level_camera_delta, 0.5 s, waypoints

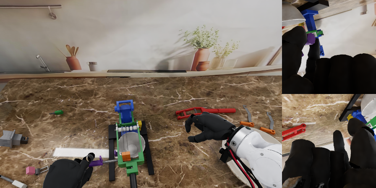R 163 496 281, -86 50 -3, -5 -14 -99, 19, tips 8 -134 197, 17 -156 186, -25 -133 94, -8 -135 88, 8 -125 80. L -153 523 191, 64 57 51, -11 -59 80, 13, tips -1 138 196, 5 154 185, -23 131 94, -13 128 84, 4 124 76. Camera 625, 0 73 69, 100 0 0

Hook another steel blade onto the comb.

R633527560491514437503t500500500i500500500l500500500 L500500500500500500487t499500500i500500500
